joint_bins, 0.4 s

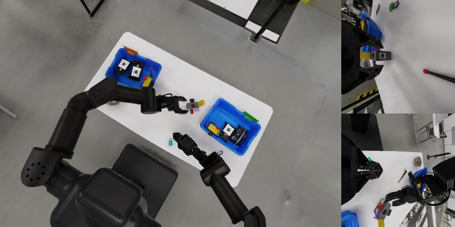R joints 111 -113 -79 -120 -50 17 16, 349 -75 121, 15 69 -70, 98 -22 0, 0. L joints -86 18 -123 -73 -84 -12 -7, 548 -35 57, 40 -50 -77, 78 63 0, 63. Camera 292 -82 1152, 15 9 -98, 52 -85 0

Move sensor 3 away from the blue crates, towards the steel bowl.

128 128 128 128 128 128 128 0 131 127 128 131 126 131 128 53
